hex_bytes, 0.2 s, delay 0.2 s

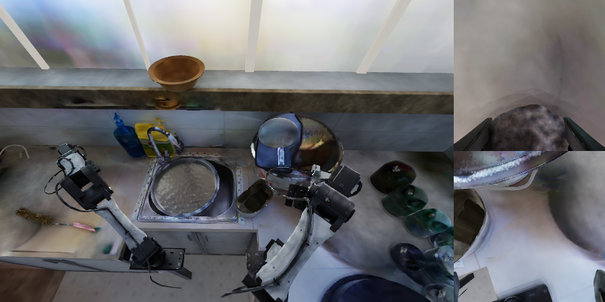R 265 585 254, 16 88 45, 95 -1 -33, 98. L -700 849 496, -30 93 19, 59 2 81, 50. Camera 887, 0 79 62, 100 0 0

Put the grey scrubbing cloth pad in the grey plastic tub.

80080080080080080000080C83478A7E883F8368A3
